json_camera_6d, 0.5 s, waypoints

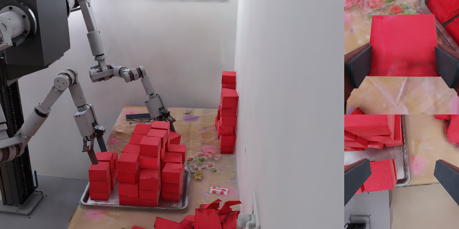R -255 154 1562, 25 90 36, -21 42 -89, 78. L -12 104 1945, 38 93 5, -65 30 -70, 62. Camera 990, 0 -91 -41
{"right": {"position": [-0.255, 0.154, 1.562], "rotation": [0.946, -0.144, -0.290, -0.208, 0.416, -0.885], "gripper": 0.078}, "left": {"position": [-0.012, 0.104, 1.945], "rotation": [0.663, -0.230, -0.712, -0.647, 0.302, -0.700], "gripper": 0.062}}

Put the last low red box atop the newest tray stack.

{"right": {"position": [-0.254, 0.154, 1.562], "rotation": [0.946, -0.143, -0.291, -0.209, 0.416, -0.885], "gripper": 0.078}, "left": {"position": [-0.214, 0.069, 1.902], "rotation": [0.379, -0.129, -0.917, -0.922, 0.028, -0.385], "gripper": 0.058}}
